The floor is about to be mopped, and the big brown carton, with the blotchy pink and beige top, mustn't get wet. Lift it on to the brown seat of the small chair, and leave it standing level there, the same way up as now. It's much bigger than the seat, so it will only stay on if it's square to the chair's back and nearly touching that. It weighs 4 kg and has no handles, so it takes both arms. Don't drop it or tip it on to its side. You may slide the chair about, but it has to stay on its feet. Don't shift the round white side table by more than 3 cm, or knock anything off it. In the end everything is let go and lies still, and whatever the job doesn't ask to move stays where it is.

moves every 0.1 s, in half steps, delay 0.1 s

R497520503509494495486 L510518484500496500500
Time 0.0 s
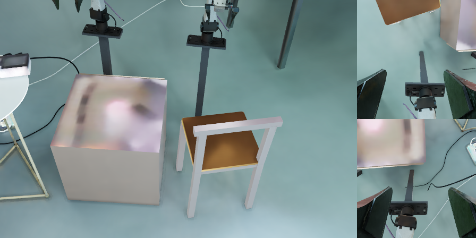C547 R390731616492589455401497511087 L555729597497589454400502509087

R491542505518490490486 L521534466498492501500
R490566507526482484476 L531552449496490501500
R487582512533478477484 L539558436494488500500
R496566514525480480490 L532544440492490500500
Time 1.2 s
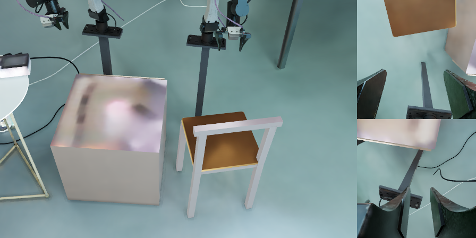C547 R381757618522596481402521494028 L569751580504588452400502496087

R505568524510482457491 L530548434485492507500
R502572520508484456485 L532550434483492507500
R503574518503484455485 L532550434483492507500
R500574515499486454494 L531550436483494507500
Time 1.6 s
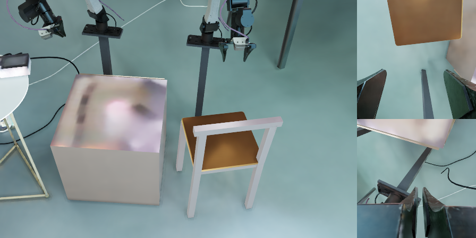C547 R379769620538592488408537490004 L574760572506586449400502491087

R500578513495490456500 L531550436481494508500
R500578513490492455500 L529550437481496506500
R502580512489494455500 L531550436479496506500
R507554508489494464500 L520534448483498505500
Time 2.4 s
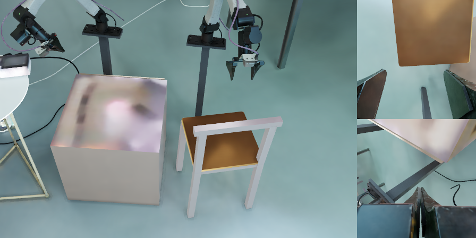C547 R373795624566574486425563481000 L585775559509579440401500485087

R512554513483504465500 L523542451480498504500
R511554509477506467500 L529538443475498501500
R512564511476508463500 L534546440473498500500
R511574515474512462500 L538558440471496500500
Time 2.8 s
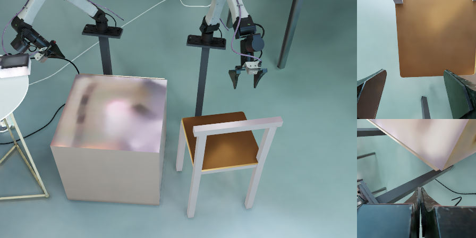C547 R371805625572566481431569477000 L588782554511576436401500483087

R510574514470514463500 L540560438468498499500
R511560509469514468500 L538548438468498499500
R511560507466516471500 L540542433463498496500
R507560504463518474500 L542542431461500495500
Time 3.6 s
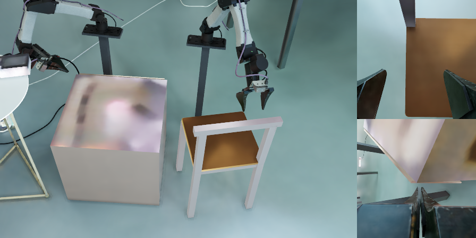C547 R370831630579543457441573464000 L600803542517560422402500479087

R499540496467520489500 L529522451462502493500
R500532494470520490500 L526510455465504494500
R502526493474518491500 L522504456467504493500
R503520495478518490500 L518504463472504496500
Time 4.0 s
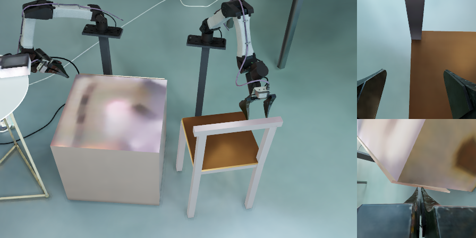C547 R369841631576534444438566457000 L605811537520549415403501478087

R511514495484514490500 L515492460476504497500
R515506493488512489500 L512480457479504498500
R519502494492510488500 L511472455480504498500
R524502497493510485500 L510472457483504499500
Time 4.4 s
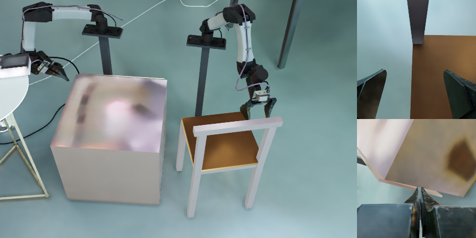C547 R368845630573532440436562455000 L607812534521544413403501477087

R527502498495510485500 L505480463487504500500
R532502501497510482500 L504488463490504501500
R532500501497510482500 L501494468490504501500
R530496501499508482500 L499498477492504502500
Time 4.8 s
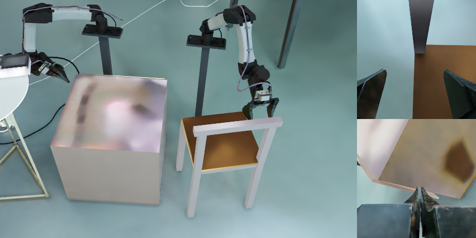C547 R369847630572532439434560454000 L608810530521541412403502477087

R526490503501508481500 L497500484494504502500
R523486501501508481500 L497498484494504502500
R523486501501508481500 L497496484494504502500
R523484501501508481500 L497496484494504502500
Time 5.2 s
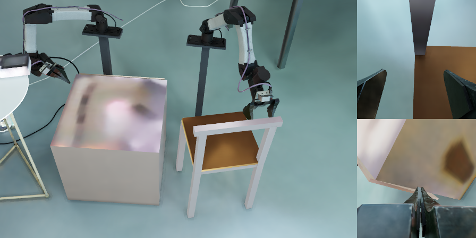C547 R369848630572531438434559454000 L609810530521541411403502477087

R524484503503506482500 L497498489494504502500
R518484505504504484500 L496496493496504501500
R512484505502502487500 L498494494
R507488502503502491500 L500490494
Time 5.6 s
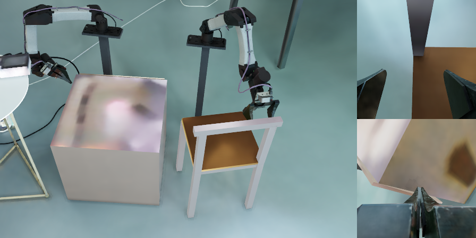C547 R372848630572528436436562455000 L608811529520541411402501479087

R502492501503500495500 L500492494
R498494501 L501496496
R496496499 L502498499
R496498499
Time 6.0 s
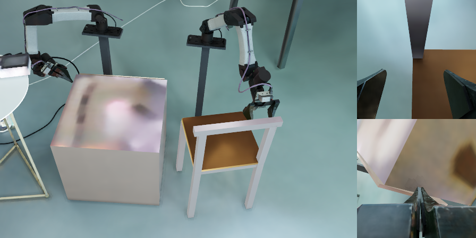C547 R373847630572525436438565456000 L608810528519539410402501479087

R496500499
R496500499
R496500499
R496500499
R496500499
R496500499
R496500499
R496500499
R496500499
R496500499
R496500499
hold
L501498483
L504494465
L508490443
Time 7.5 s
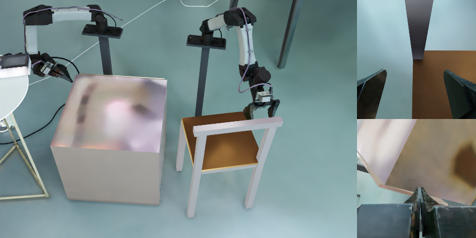C547 R373847630572525436438565456000 L609809526519538410402501479087

L505494434
L498502438508498506490
L494514447512496507490
L496522466514494506478
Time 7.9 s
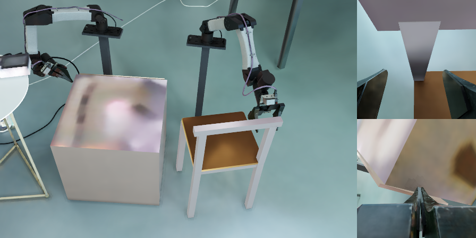C547 R373847630572526436438565456000 L611803512518532407402501482077

L501526477516494506483
L503528489514494506472
L502526493514494504482
L501526502514494504472
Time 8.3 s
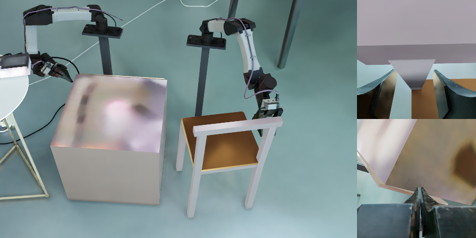C547 R373847630572526436438565456000 L611803508517534408402501482049

L499524504512494505482
L498522507511494503489
L500520508509494502495
L500520506509494502495
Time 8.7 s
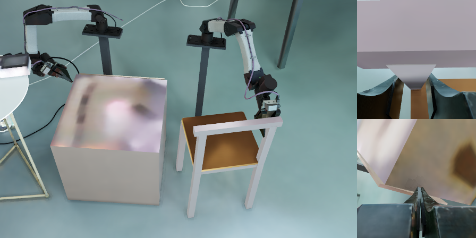C547 R372846630572526436438565456000 L611803507517535408402500482031

L500520508509494502495
L500520508509494502469
L500520508509494502490
L500520508509494502490
L500520508509496502490
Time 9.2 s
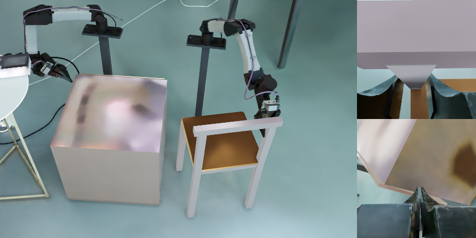C547 R372847630572526436438565456000 L611803507518535408402500481031

L500520508509496502490
L500520508507496502490
L500520508507496502490
L500520508507496502490
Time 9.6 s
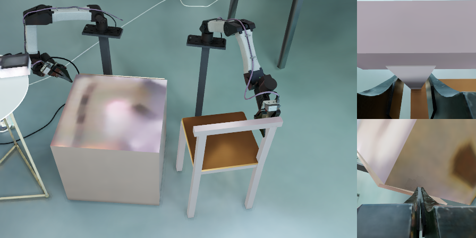C547 R372847630572526436438565456000 L611803507518536408402500481031

L500520508507496502490
L500520508507496502490
L500520508507496502490
L500518508507496502490
L500520508507496502490
L515516514508490500490
L529512518508486498490
L539518538511478495490
L547524557515470493490
L536528571517468495490
L527530584519466494490
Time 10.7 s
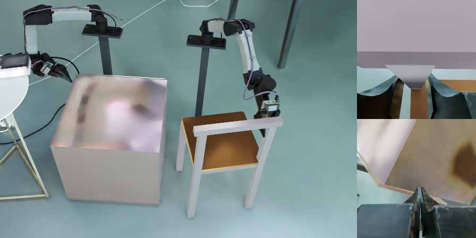C547 R372847630572526436438565456000 L611803508521535409403501478031

L513530590522468496490
L496530589522472497490
L484530591520474498490
L468528589520476498490
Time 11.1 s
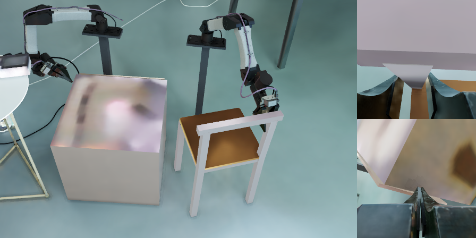C547 R372847630572526436438565456000 L613804518534537413406502465032

L456526591520478498490
L445524588520480498490
L439522588518484499490
L434520585518486499490
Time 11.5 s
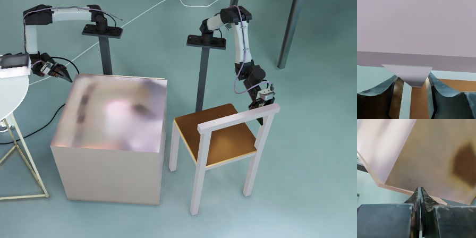C547 R372847630572526436438565456000 L610804529545538419412503452032

L432516585516486497490
L431510584514488498490
L433506583514488498490
L435502582512490498490
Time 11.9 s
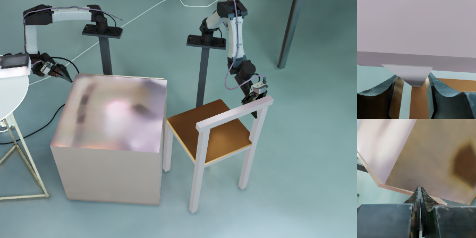C547 R372847630572526436438565456000 L607804538553538424417503444032

L428502578511494501490
L421502572509496502490
L422502566507500504490
L424504561506502506490
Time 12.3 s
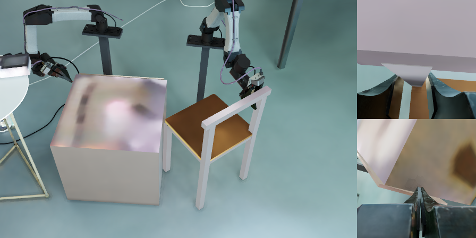C547 R372847630572526436438565456000 L607802551565538434427506432032

L419496541499512511490
L410486519490520514490
L412486512490522516490
L415486509488522516490
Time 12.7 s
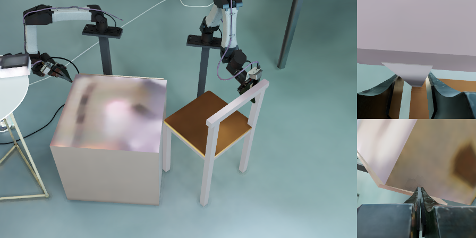C547 R372847630572526436438565456000 L606801560571537440434506425032

L416486507488522516490
L420486503489524518490
L419486489488526516490
L420486476488530516490
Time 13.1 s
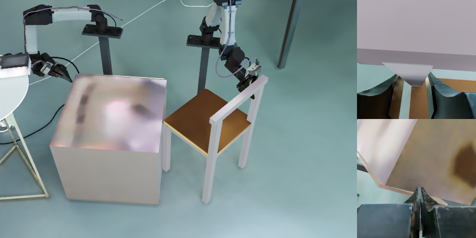C547 R372847630572526436438565456000 L606801567574538444438506422032

L420486470488532516490
L419486468488532516490
L419486468488532516490
L419486468488532516490
L421486467488532516490
L419486468488532516490
L448482480487526512490
L477478492484518509490
L509472516484506503490
L538464535484492496490
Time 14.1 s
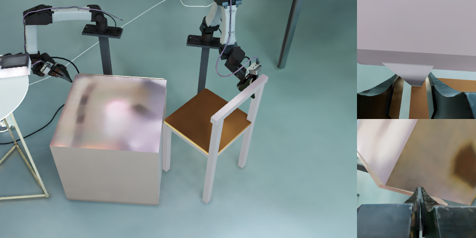C547 R372847630572526436438565456000 L607802568574538445438505421032

L545454537484486494490
L546442534483482491490
L546438536484480488490
L550438548484476490490
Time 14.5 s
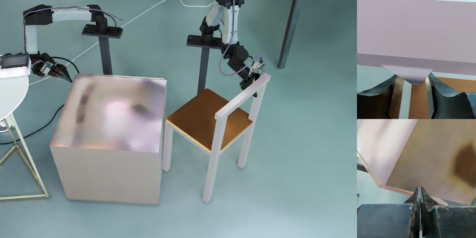C547 R372847630572526436438565456000 L610804573574541447441503420032

L565432562484466488490
L578426572483458486490
L585426579483454486490
L589428586485450486490
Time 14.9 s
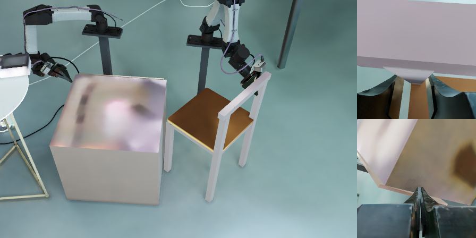C547 R372847630572526436438565456000 L612804576575542449443501418032

L500500500500500500490
L500500500500500500490
hold
L507498502
